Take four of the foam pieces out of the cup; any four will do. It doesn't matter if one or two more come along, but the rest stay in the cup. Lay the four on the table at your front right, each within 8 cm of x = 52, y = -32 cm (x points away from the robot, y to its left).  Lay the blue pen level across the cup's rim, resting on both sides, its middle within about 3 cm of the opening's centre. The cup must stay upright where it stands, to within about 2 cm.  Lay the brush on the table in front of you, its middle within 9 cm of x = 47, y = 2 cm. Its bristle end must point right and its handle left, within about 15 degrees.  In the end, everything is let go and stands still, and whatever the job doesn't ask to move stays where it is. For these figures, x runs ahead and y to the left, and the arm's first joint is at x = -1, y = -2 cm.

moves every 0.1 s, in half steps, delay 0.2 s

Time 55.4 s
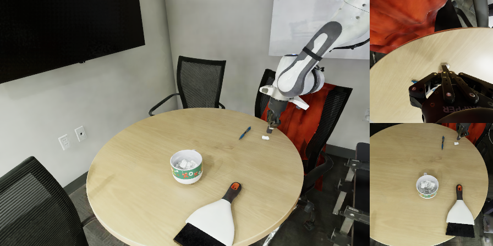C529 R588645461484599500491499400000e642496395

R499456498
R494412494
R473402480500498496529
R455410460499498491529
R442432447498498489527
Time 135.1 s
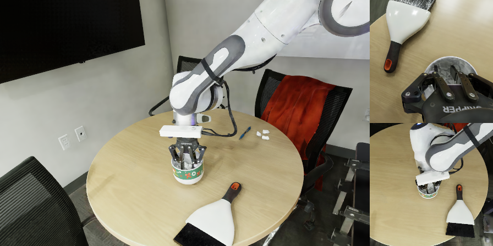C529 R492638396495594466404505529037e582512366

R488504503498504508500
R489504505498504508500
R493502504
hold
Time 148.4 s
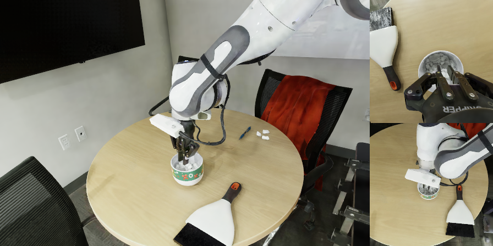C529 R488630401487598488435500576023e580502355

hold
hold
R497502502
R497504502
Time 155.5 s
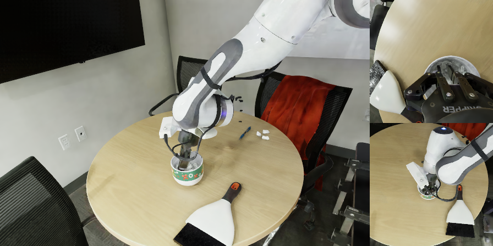C529 R484639399469594488500513599023e579505355

R494526502
R492524503
R491520501
R491518501
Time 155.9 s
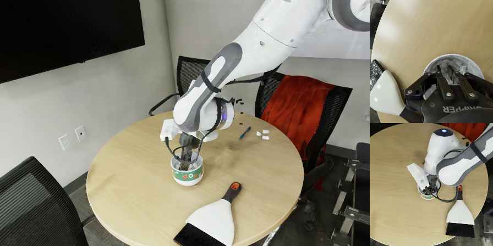C529 R485641399469595488501512599023e578506355

R490516499
R490514499
R490512499
R492512498
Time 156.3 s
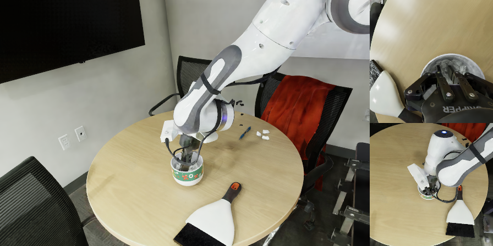C529 R485642399469595489501512599023e578507355

R492512498
R492512498
R494512499
R496510498
R499510498
R501510497
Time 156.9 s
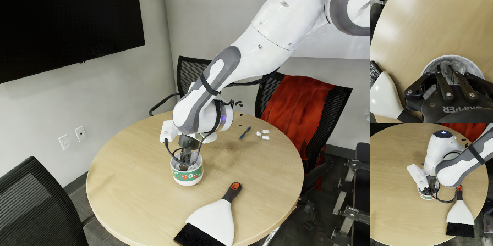C529 R484643400469594489500512599023e578508355

R501510497
R501510497
R501510497
R501510497
R501510497
R501510497
R501510497
R499512498500500500494
R498512497500500500494
R498512497
R501512497
R501514497
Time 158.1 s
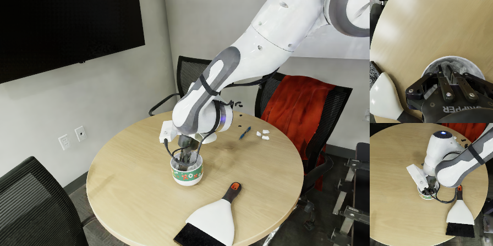C529 R483643399469594489500512599017e577508356

R501514497
R501514497500500500495
R501514497500500500495
R501514497
R502514496
R503512498
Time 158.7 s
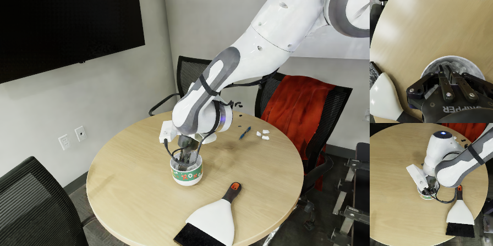C529 R483643400468594489500512599012e577509356

R503512498
R503512498
R505512497
R505512497
R505512497
R505512497499500498487
R505512497501500497487
R505512497501500497488
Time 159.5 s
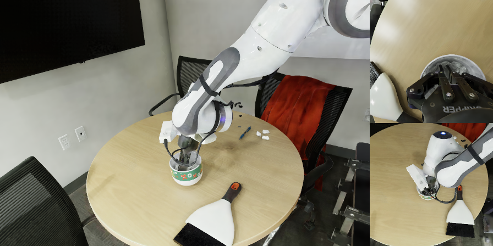C529 R483643400468594489500512599012e577509356

R505512497
R505512497
R505512497
R505512497
R505512497
R505512497
R505512497
R505512497
R505512497
R505512497
R505512497
R505512497
R505512497
R505512497
R505512497
R505512497
R505512497
R505512497
R505512497
R513496494
R523480492
R533456493
R545432493
R554402496502496489490
R562376501504494481494
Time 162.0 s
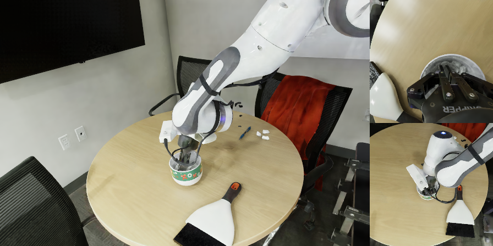C529 R483642399468594489500512599008e578508355

R560374504509490466500
R556382502511490455500
R549398502514490448500
R500500500500500500500
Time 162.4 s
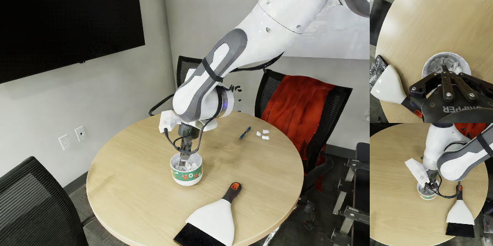C529 R487631401476596490495509599000e580500352

R500500500500500500500
R511514510
R520498516
R509482513
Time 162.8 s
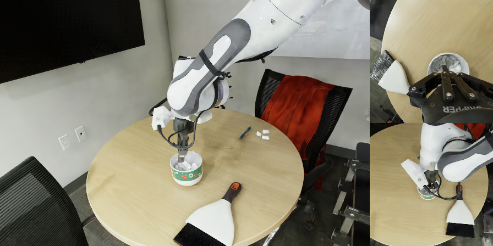C529 R487627398483598491492508599000e579498348

R505476511
R505476511
R508478512
R509480511
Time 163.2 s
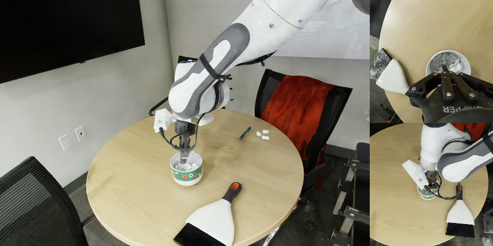C529 R488628399484598490492508599000e579499349

R510482508
R512486504
R512492500
R513498494
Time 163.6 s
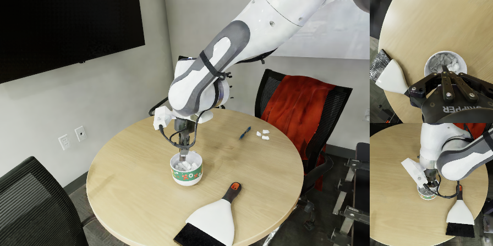C529 R487626401483598491492507599000e579499349

R512500492
R507502493
R504500495
R500500496
